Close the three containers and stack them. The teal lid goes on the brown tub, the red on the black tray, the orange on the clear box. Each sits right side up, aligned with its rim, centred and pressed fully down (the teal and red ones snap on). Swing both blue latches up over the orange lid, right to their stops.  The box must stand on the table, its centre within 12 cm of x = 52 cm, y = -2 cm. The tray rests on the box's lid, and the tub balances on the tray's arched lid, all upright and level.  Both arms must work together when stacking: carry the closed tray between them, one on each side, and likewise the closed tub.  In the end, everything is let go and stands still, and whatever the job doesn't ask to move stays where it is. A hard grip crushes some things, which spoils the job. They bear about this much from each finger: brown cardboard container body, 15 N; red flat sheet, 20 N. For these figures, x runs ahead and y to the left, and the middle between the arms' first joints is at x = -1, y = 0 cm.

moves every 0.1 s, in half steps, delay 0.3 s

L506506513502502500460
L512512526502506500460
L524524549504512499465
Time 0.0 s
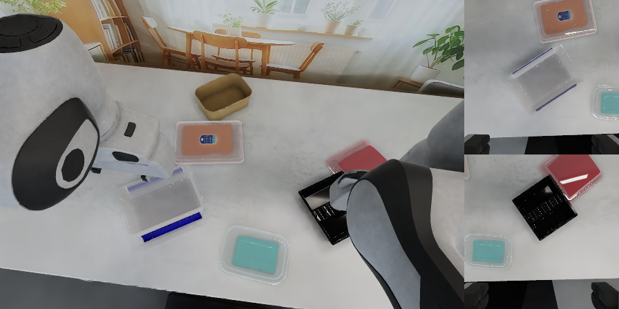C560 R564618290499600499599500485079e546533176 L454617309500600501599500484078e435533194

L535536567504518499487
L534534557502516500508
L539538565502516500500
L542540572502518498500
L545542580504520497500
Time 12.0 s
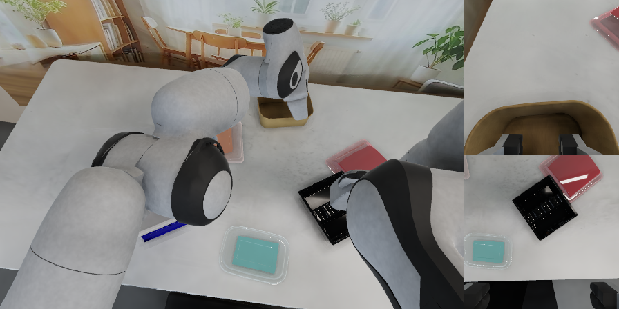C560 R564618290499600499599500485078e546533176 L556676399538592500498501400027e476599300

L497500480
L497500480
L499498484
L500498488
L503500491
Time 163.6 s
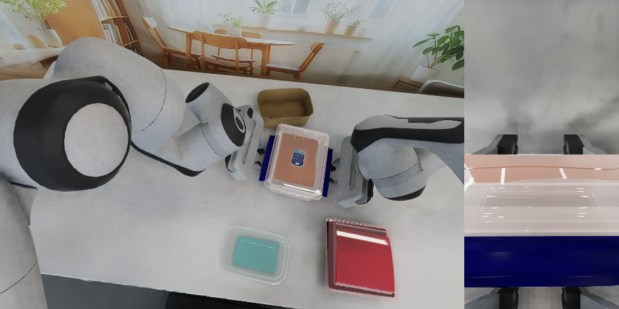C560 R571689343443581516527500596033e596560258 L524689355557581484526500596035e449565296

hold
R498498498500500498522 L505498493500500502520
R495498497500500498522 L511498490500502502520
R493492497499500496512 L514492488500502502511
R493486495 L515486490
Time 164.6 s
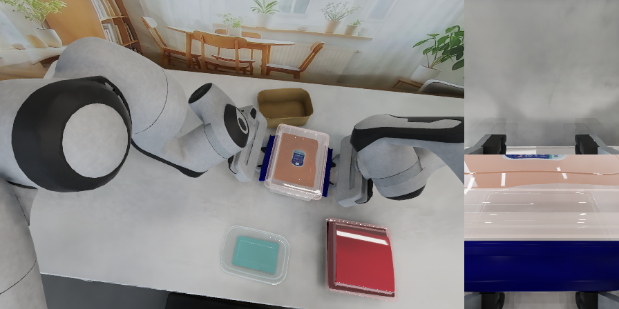C560 R570688343443580516526500596055e595560258 L526687354558580484528499596053e449565296

R502460486 L491462495
R497458484 L494460491
R494458485 L498460490494500503500
R486460486 L504460487494500503500
R482462487 L508462487494500503500
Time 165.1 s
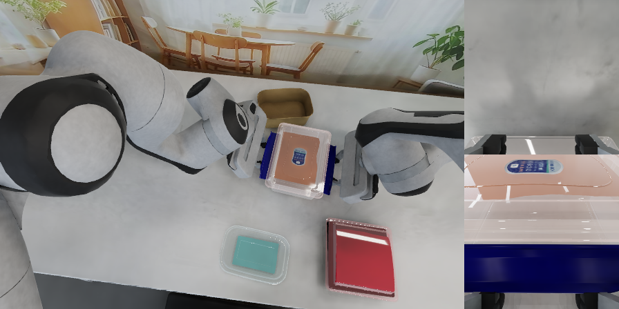C560 R572683344443581516526499597055e594557256 L525683355557581486527498596053e449561294

R478468489 L514468486494500503500
R480474487 L516474485494500503500
R484482486 L514482486494500503500
R486488486 L512488486494500503500
R486490488 L512490486494500503500
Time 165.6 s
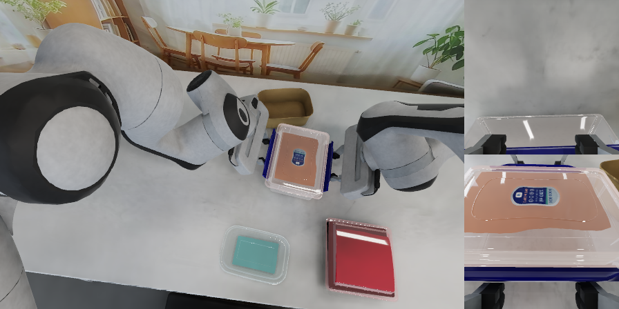C560 R570678344443580516525498597055e592554254 L526677355557581486527498596053e449558291

R486492488 L514492488
R484494490 L514492488
R482494491 L517492489
R480496491 L518494489
R480496491 L518494489
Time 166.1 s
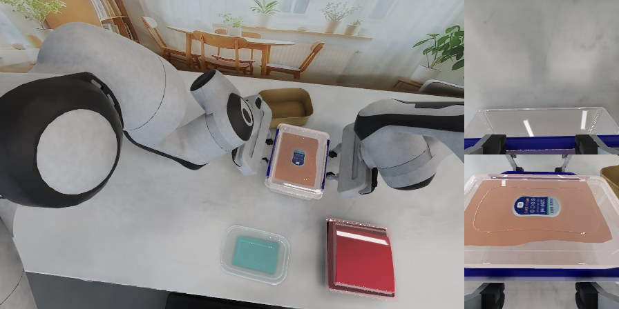C560 R568676344443580516525499597055e591553254 L528676354557581486527498596053e450558290

R480496491 L517494489
R480496491 L517494489
R480496491 L517494489
R481496493 L517494489
R483496495 L517494489
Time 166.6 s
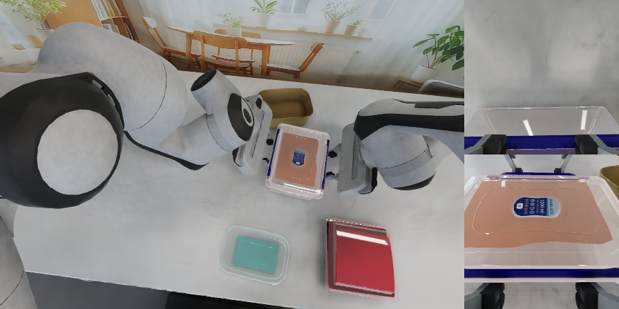C560 R568676344443580516526499597055e591552254 L528676354557581485527499596053e450557290

R483498497 L517494491
R484500499 L519494491
R484502499 L519494493
R484502501 L519492493
R484502501 L519494493
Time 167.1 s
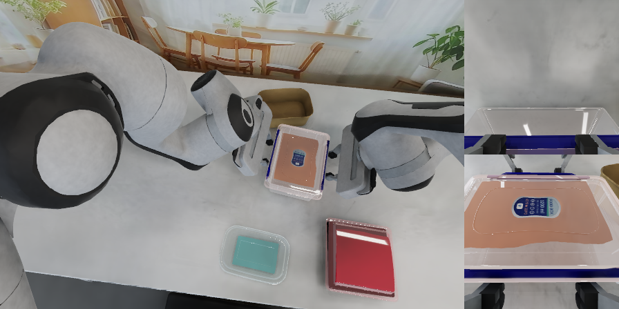C560 R568676343444581516527500596055e589551253 L528677353556581485527499596053e450557290

R484502501 L519494493
R484502501 L519494493
R484502501 L519494493
R484502501 L519494493
R484502501 L519494493
R497496496 L505492495
R509490494 L494492499
R523486490 L480488501
R536480486 L468484503
R549464478 L462464500
R562448472 L457448495
R564436455 L474434474
R560428442500498502500 L490424453498500500500
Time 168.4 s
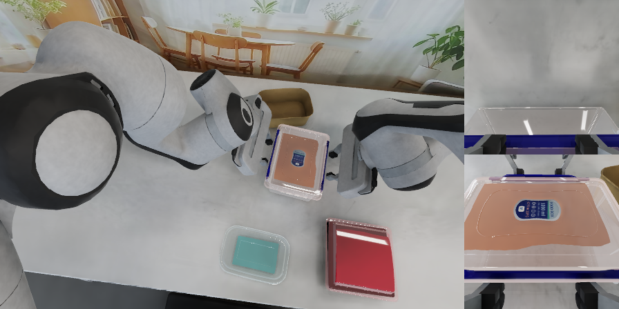C560 R568674343444582516527500596055e589550252 L527676354556581485527499596053e450556289

R555444424502496502500 L511440427498500498500
R555462412502494502500 L522458409497498496500
R551480413503494504500 L520476410
R551492411503492504500 L518490412500498498500
R551498411505492505500 L519496414502498498500
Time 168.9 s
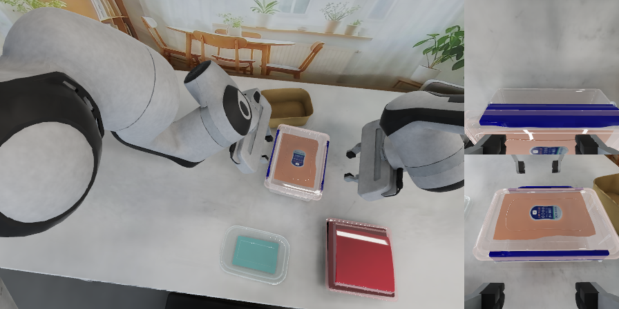C560 R576664336443581515527501596055e586543245 L528666348558580485526500597053e450549283

R552498409505492505500 L523496415502496498500
R542496433505494505500 L513496439
R544496430505496503500 L513494439502498498500
R543494428505494503500 L516492439
R548496417505494505500 L523492427503498495500
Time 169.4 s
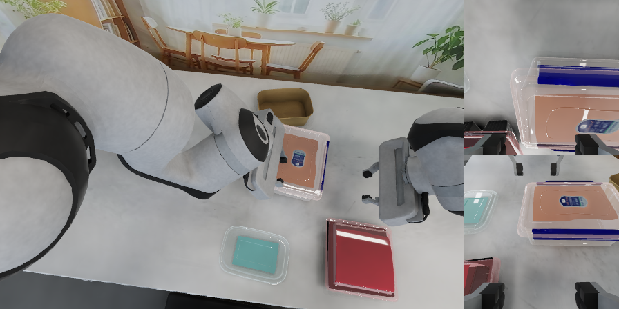C560 R583664322441579513524502597055e583538237 L535665331560578484524502597053e452544277

R542494435505494503500 L515494445
R545496430505496505500 L519494442
R547496426505494505500 L521494440504498497500
R550496417505494505500 L527494431501498496500
R544496432505496503500 L520494448
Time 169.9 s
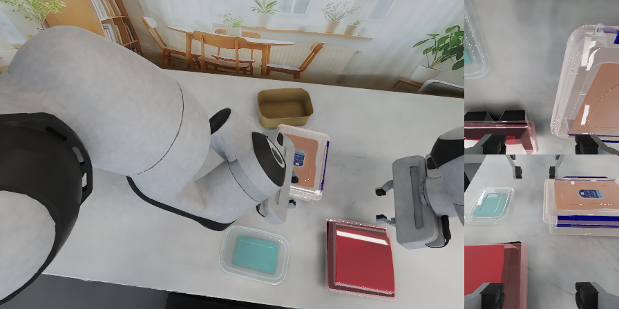C560 R588664310439578513522502597055e582536233 L540665318562577485522502598053e453542274

R545500430505496503500 L522498446501498496500
R545504424505494503500 L525502443
R548508417505492505500 L532504436503498495500
R547512415503492506500 L534510434503498495500
R546514422503492504500 L534516444
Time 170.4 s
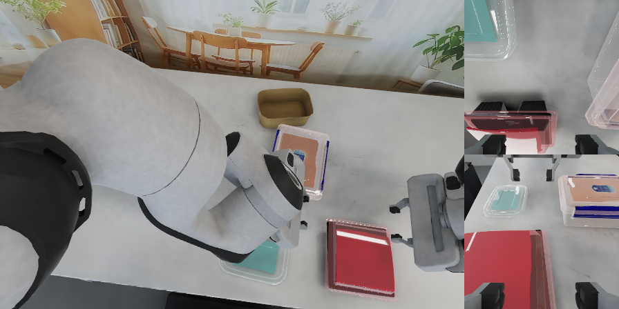C560 R593664300437576513521501598055e581535229 L545665306563576486520502598053e455541272

R542516433503492504500 L531518454501500494500
R534512446502492502500 L528516471
R528516457502492502500 L528516485
R525518464502492502500 L530516495
R523522468500492502500 L528516500
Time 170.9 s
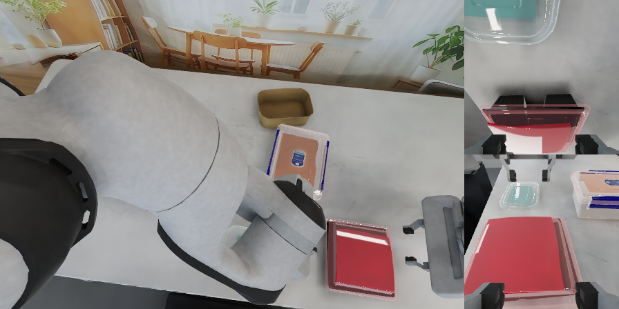C560 R599666288435575514521500598055e582534226 L549666293564575487518501598053e457543273

R524524470501492504500 L527518502
R522522474503494504500 L524514508
R523524478503494504500 L522516513501498496500
R523526480502494502500 L521518515
R523528480502494502500 L521520515
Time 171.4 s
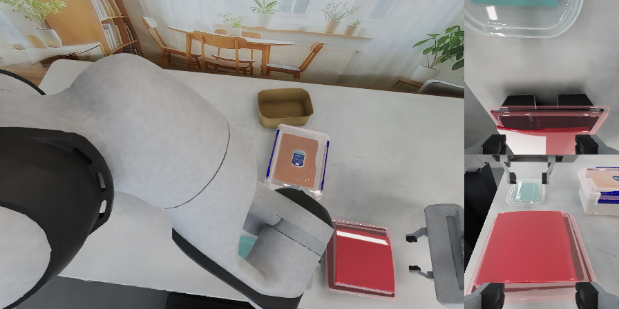C560 R600668285434574512519501598055e583535226 L551669288565575487519501598053e458545276

R523526482502494500500 L520518513
R526524486504494499500 L521512515
R524520486504494499500 L521506515
R524516488 L519504517
R524516488 L519502517
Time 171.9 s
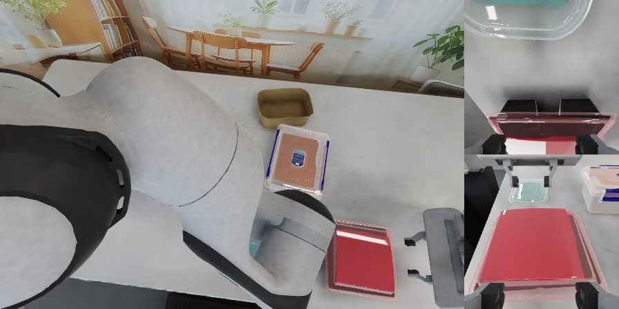C560 R600670283433574512519501598055e585536226 L551671287565575487518501598053e460547277

R526514488 L517502518
R523512490 L516502514
R517510495 L511502508
R510506500 L507502505
R503502504
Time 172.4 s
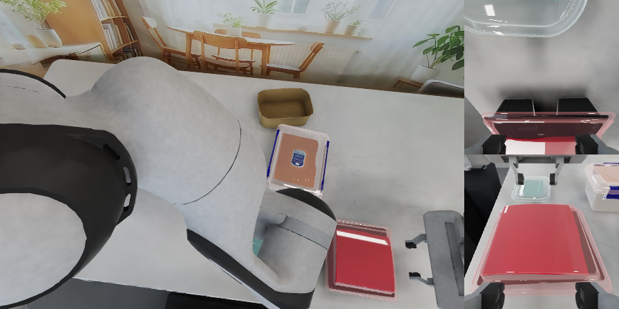C560 R601671282434574511517501599055e586536226 L552672289566574488518500598053e461547278

R499498504
R496496503
R496496501
R496496501
R496496501
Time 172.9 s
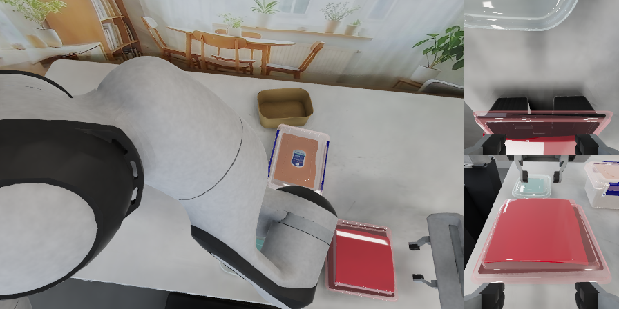C560 R603673281433573512517499599055e589538225 L554672290567573488518500598053e462549279

R496496501
R496496501
R496496501
R498496500
R498496498
R500496498
hold
R497498496
R497500496
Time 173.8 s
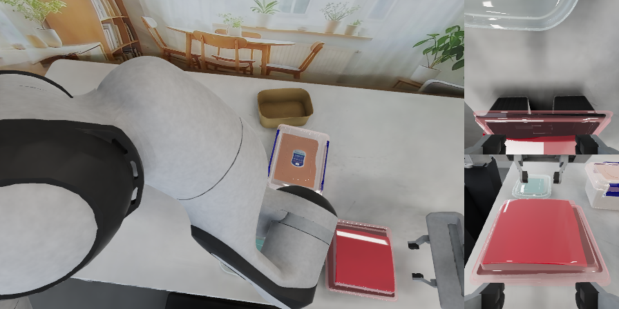C560 R603672282433573511516499599055e589538226 L554672290567573488518500598053e462549279

R495500497
hold
hold
hold
hold
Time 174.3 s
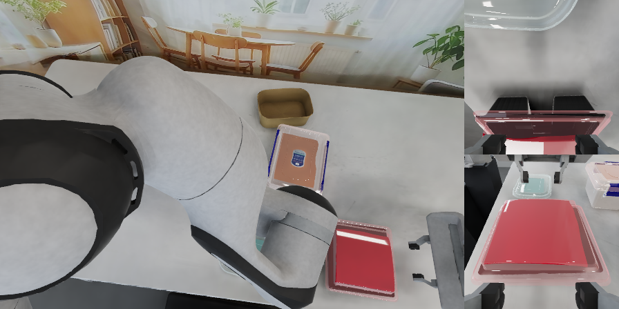C560 R603672282433574511516499599055e588537225 L554672290567573488518500598053e462548279

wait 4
Le515486477
Le529474455
Le546466432
hold
L501494496
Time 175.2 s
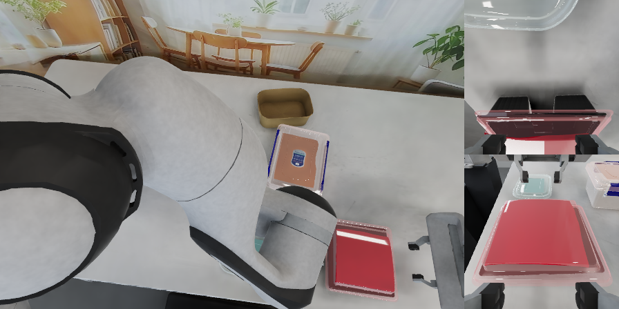C560 R603672281433574511516500599055e588537225 L554672290567573487518500598053e462548278

L503492495
hold
L497508505
L497512505
L498512502
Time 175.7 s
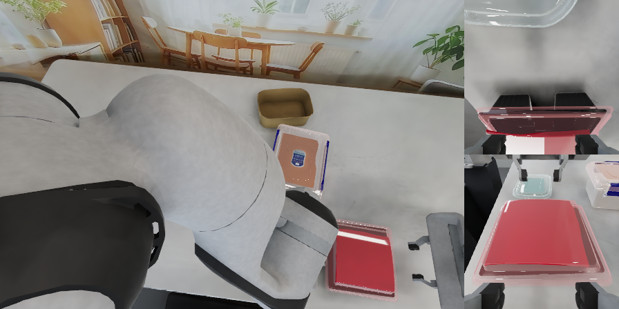C560 R603672281433574511516500599055e588537225 L554671289566574488518499598053e467543269

L502508498
L506506497
L506506497
L506504499
L506504501
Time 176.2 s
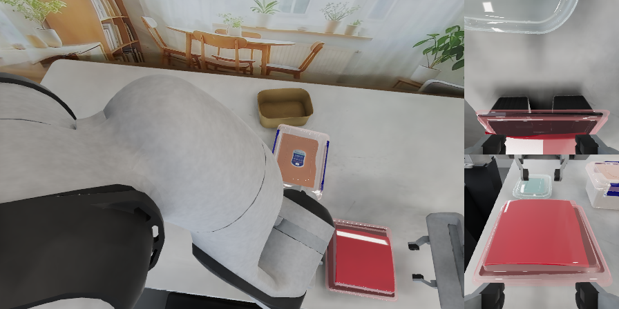C560 R603672281433574511516500599055e588537225 L553671290567574488517500598053e467543269

L505502503
L507500503
L505498503
L503498504
hold
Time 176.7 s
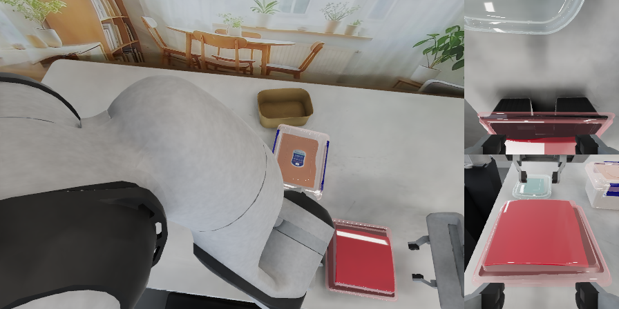C560 R603672281433574511516500599055e588537225 L553672289567574487518501598053e467543270

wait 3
R500512502 L498510500500496502500
R499522504 L498520502
R499538504 L498536502
R499556504 L500548502500496500500
R502570502 L501560504
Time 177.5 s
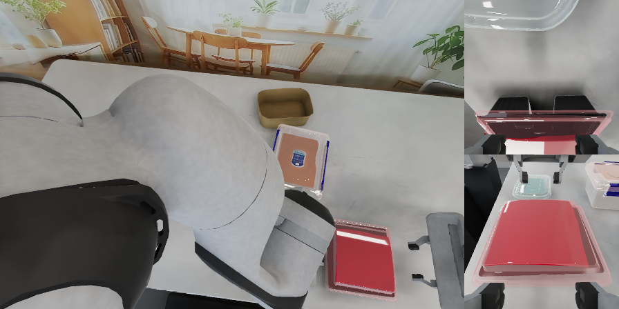C560 R603672281433574511516500599055e589537226 L554672289567573488518500598053e468544270

R504580501 L503568506
R506576501 L505560505
R508566501 L505550505
R511556502 L507538507
R512548502502494498500 L507530507
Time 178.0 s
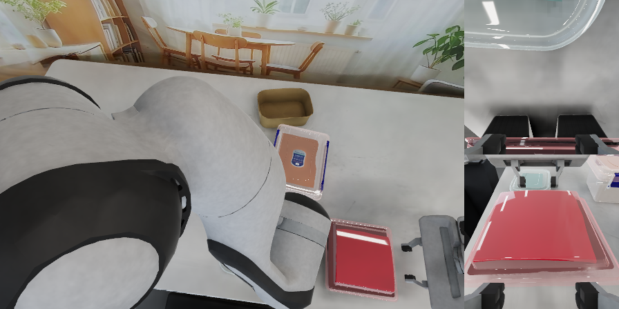C560 R601678282433573512518500598055e593540227 L553680289567574488517500599053e470549275

R507542503502494498500 L513522506
R502538502501494496500 L517518503
R496534503501494496500 L521512503
R492530501501494496500 L525508502
R488526502501494496500 L525506502
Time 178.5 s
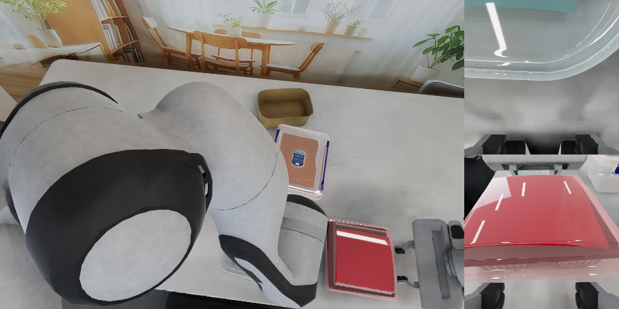C560 R601685282432572513519501598055e599544228 L553687289566574488517501599053e473554279

R484524501501494496500 L525506504
R482522501501494496500 L523506504
R482520501 L519506505
R484518503 L517504505
R484516503 L515504506
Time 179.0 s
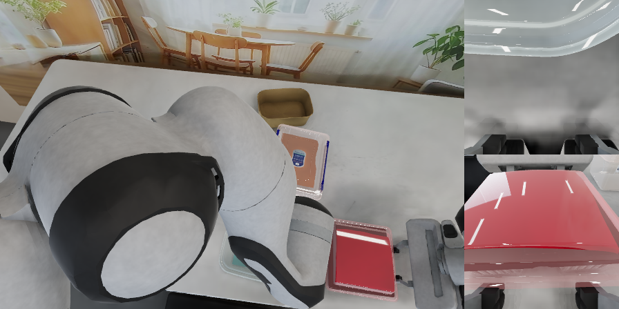C560 R598687283432572511518501598055e600546230 L558688288567573488517501598053e475556279

R485516505 L515504504
R485514505 L515504504
R485514505 L515504504
R486514504 L513504504
R488512502 L511502504
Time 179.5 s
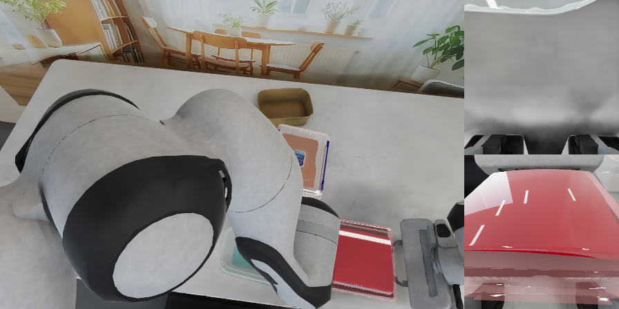C560 R596687283432573510516502599055e599546230 L560688288567573488517501598053e477557280

R488512502 L511502504
R488512502 L511502504
R488512502 L511502504
R488510502 L511500504
R488508502 L511498502
R488504500 L509494503
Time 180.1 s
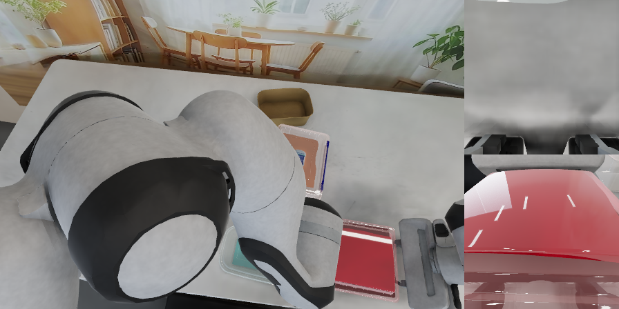C560 R595687283433573510517501599055e599546230 L561689288567573488517501599053e478557280

R488500500 L509490503
R488494500 L509482503
R488488500 L508476501
R488478500 L510468500
R489470498 L510460500
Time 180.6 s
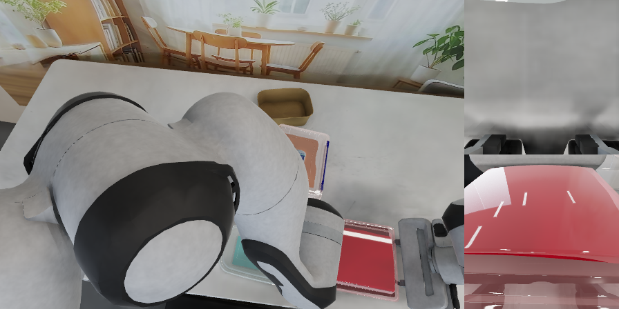C560 R595688283434574511517500599055e599545230 L561689288566574489516500599053e478558279

R491458495 L512446498
R491448493 L512436496
R491454491 L511442494
R486464490 L509450492497500494500
R484476488499498506500 L504462489495500495500
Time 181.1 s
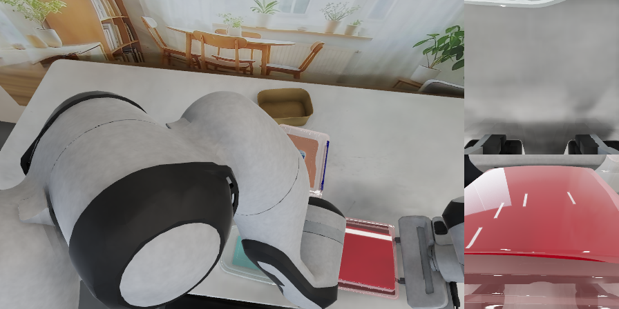C560 R595686284435575511517500599055e598544230 L561687289565575490516499599053e478557278

R482484489497500507500 L502468489495500495500
R482486489497500509500 L505472491495500495500
R484486488497500509500 L505472491495500495500
R484486490499498508500 L505470491495500495500
R484486490499498506500 L505470491495500495500
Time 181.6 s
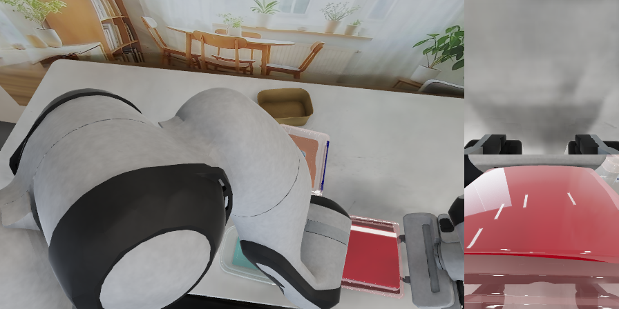C560 R596682285436576512517499599055e594542229 L562684289565575491516499599053e477555277

R484486490499498506500 L505470493497500494500
R484486490499498506500 L505470493497500494500
R484486490499498506500 L505470493497500494500
R484486490499498506500 L505470493497500494500
R484488490499498506500 L505472493497500494500
R484488490499498506500 L505472493497500494500
R484488490499498506500 L505472493497500494500
R484482490499498506500 L507466493497500494500
R482476491499498506500 L509460492497500494500
R482466491499498506500 L509450492497500494500
R480458491497498507500 L509442492495500495500
R478448491497498509500 L509432492495500495500
R475440494497498507500 L509424492495500495500
R471432499497500507500 L504416497497500494500
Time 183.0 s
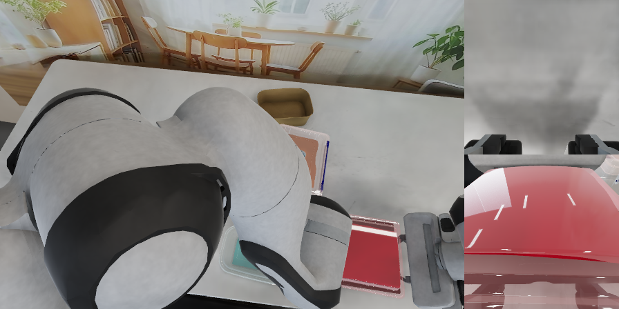C560 R596681285436575512517499599055e593541229 L562683290565575491516499599053e476554277

R468426501497500507500 L500410502497500494500
R463424510495500507500 L496408511495502493500
R458426517495500507500 L491410518495502495500
R452438528493500507500 L484422529495502495500
R447450535493502507500 L479434534495502495500
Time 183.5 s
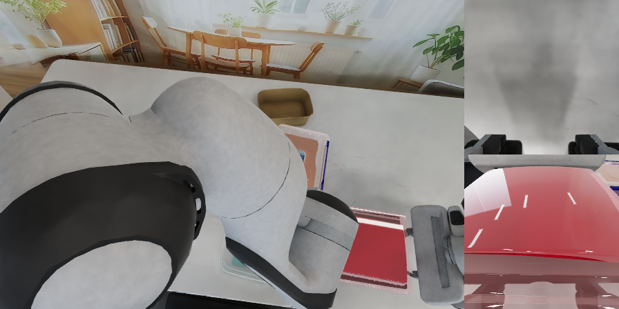C560 R596673287435575513517497598055e586536228 L562675292565576491516498599053e472550275

R442464544491502508500 L474448543493504493500
R438474555491500508500 L472458551493504493500
R435482563491500508500 L469466558493504495500
R436488569493500507500 L468472564493504495500
R437492573493500507500 L468474566493504497500
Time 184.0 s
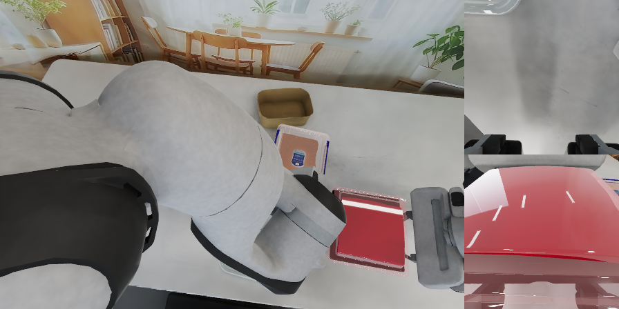C560 R592664294436575516519496598055e577533228 L557666300565575491517497598053e465544272

R439498575493502507500 L468474568491504497500
R441500576493502507500 L471472570493504497500
R444500578495502509500 L473472571493504497500
R446500580495502509500 L473472571493504497500
R446500582495502507500 L473472573493504497500
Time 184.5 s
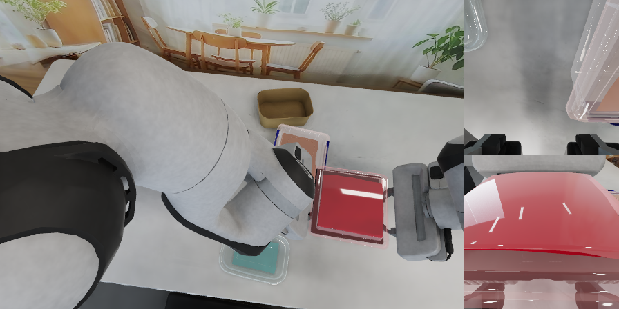C560 R584661307436575516521497598055e576533231 L550665314565575489520497598054e461543273

R447500584495502507500 L473474573491504497500
R447500584495502507500 L473478573491504497500
R447500584495502507500 L473482571491504497500
R449500583497502507500 L475486571491504497500
R450500581497502505500 L478490566491502497500
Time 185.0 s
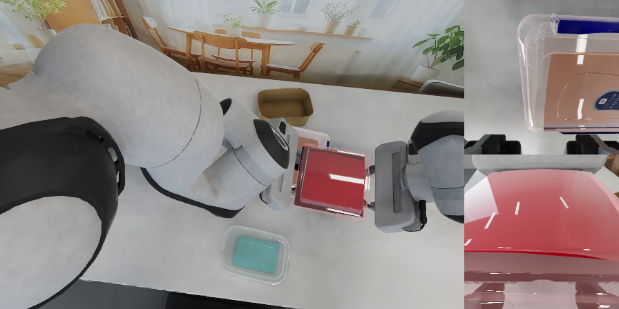C560 R576661321436575517523498597055e579536236 L542663329565575488522497597054e457544275

R454500578497502505500 L480492564491502497500
R459500571495502505500 L485496555489502498500
R462502565495500505500 L488498549489504498500
R471504547495500505500 L499498529489502498500
R478510540 L501506520489502498500
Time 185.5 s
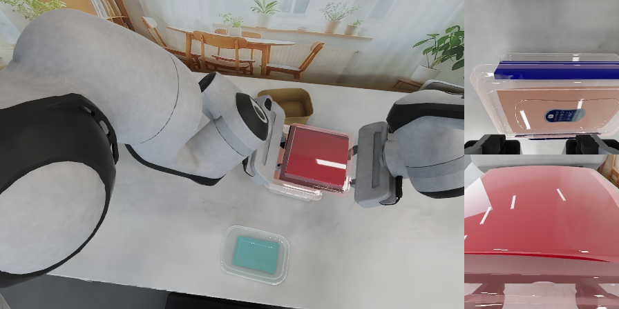C560 R569660334436574519526498597055e582540242 L535662343565575487524496597054e455546278

R483516533 L504510512490502500500
R484516527 L505510505490502500500
R488520524496496501500 L506512501490502500500
R489520520496496499500 L508514497490502500500
R491520518496496499500 L507514495489502498500
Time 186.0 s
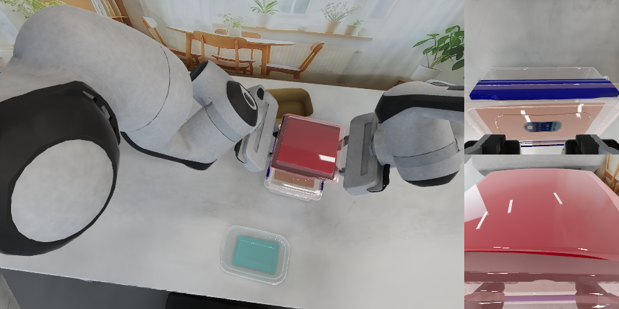C560 R565661341435573520528499596055e584543246 L532663351565575486525496597054e454549282

R492516515496496499500 L509510492489502498500
R494516515496496499500 L509510492492502499500
R494518513496496501500 L509510491492504499500
R496516513496494501500 L509510491492504499500
R496512513496494499500 L509506491492504499500
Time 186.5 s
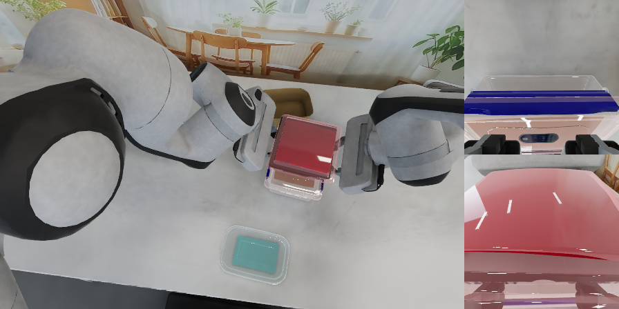C560 R564664343435573521529499596055e586545248 L531666352565575486524497597054e454551284

R496508513496494499500 L509502491494502499500
R496504513498494498500 L508498489494502499500
R496502511 L508496489494502499500
R496502511 L508496489494502499500
R495502509 L508496489494502499500
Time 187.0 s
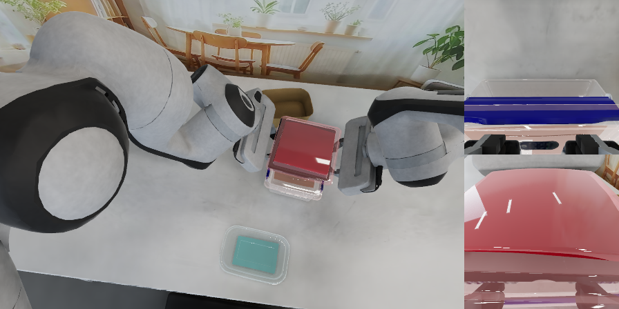C560 R564666343434573520529499596055e587547250 L531668353565574485525498597054e454552285

R495502507 L508496489494502499500
R495500505 L508496489494502499500
R495500505 L508496489494502499500
R495498505 L508496489494502499500
R495498505 L508496489494502499500
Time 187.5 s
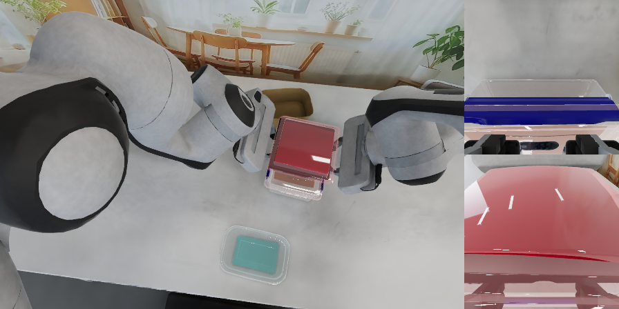C560 R564667344435574519527499596055e587547250 L531668353565574485525498597054e454552285

R495498505 L508496489494502499500
R495498505 L508496489494502499500
R495498505 L508496489494502499500
R495498505 L508496489494502499500
R495498505 L508496489494502499500
R495498505 L508496489494502499500
R496504503 L508498485494502499500
R496510501 L507498481494504499500
R496510501 L507498481494504499500
R496512501 L507502479494504499500
R496514501 L507504479494502499500
R496516503 L507506479494502499500
R496516503 L505508481
R497512505 L505506483
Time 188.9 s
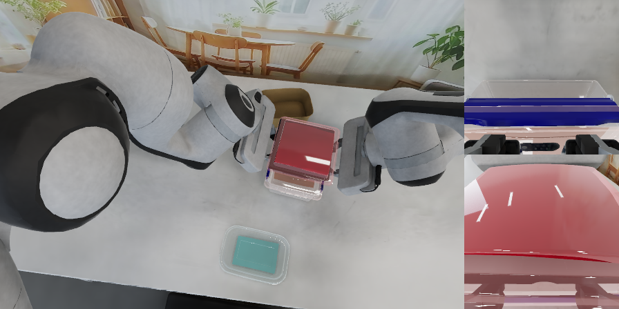C560 R564668343435573518527500596055e588548251 L531669352565574485525498597054e454553286

R497508505 L505502483
R497504507 L506500485
R497502507 L506498485
R497500507 L506498485
R497500507 L506498485
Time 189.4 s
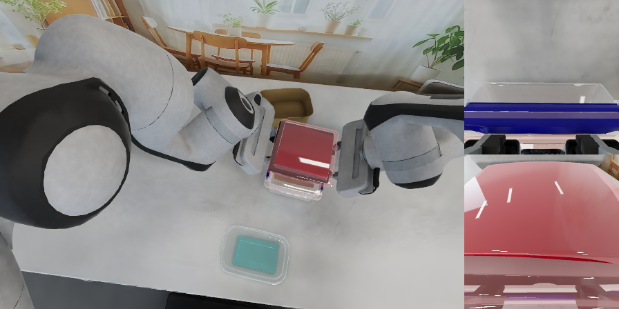C560 R564670343434573518527501596055e589549251 L531670352565574484525499597054e454553286

R497500507 L506498485
R497500507 L506498485
R497500507 L506498485
R497500507 L506498485
R497500507 L506498485
R497500507 L506498485
R497500507 L506498485
R508496501 L495496493
R517492495500500500500 L484494499498500500500
R533488489 L470490505
R546486485 L457488509
R569480477 L433484511498500502500
R591474471502502498500 L412482510
R589458461501500494500 L406470495497502507500
R578444453501500492500 L405456479500502510500
R543422440500498486500 L418434446501504516500
